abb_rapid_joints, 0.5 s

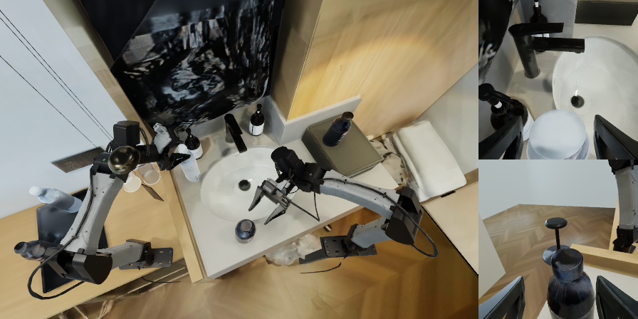R joints 53 89 68 -20 -80 -36, 76 -28 183, -71 70 -11, 71 70 -8, 60. L joints -13 75 78 -46 42 31, 303 213 208, 38 -78 -51, -90 -44 1, 59. Camera -102 46 889, 46 -3 -89, -6 -100 0
T_ROB_R: MoveAbsJ [52.7,88.8,68.3,-20.3,-80.2,-35.9], vmax, fine, tool0;
T_ROB_R: g_MoveTo 60.2;
T_ROB_L: MoveAbsJ [-13.2,74.5,78.0,-46.1,42.1,31.4], vmax, fine, tool0;
T_ROB_L: g_MoveTo 59.0;

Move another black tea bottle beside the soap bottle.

T_ROB_R: MoveAbsJ [52.2,88.5,69.1,-17.3,-79.6,-35.8], vmax, fine, tool0;
T_ROB_L: MoveAbsJ [-13.2,74.6,77.8,-46.0,42.0,31.4], vmax, fine, tool0;
T_ROB_L: g_MoveTo 60.1;
